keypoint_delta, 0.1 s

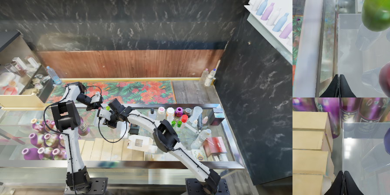R -278 819 449, -77 64 -1, -1 0 100, 2. L -323 821 572, 64 77 1, 1 0 -100, 2. Camera 859, -1 78 63, 100 1 0

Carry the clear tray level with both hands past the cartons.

R500500500500500487500500513 L502499499497501479497502515
